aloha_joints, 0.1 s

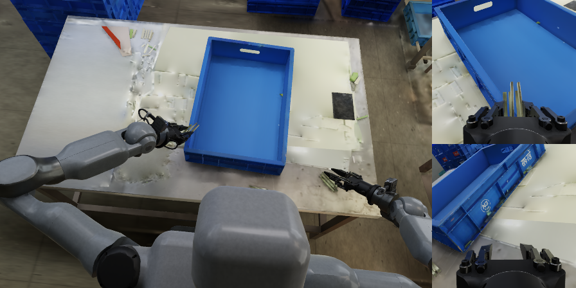R joints -29 -3 -46 84 92 2 -48, 438 -414 85, 57 65 -50, 49 -76 -42, 48. L joints 139 28 -88 -111 -93 26 -11, 528 149 157, 54 -43 -72, -61 -79 0, 30. Camera -34 6 1282, 42 3 -91, 9 -100 1
[2.433, 0.489, -1.544, -1.936, -1.624, 0.449, -0.192, 0.34, -0.499, -0.054, -0.804, 1.459, 1.605, 0.041, -0.844, 0.54]

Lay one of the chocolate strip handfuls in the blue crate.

[2.455, 0.598, -1.570, -1.873, -1.668, 0.435, -0.214, 0.20, -0.502, -0.079, -0.804, 1.478, 1.527, 0.070, -0.815, 0.59]
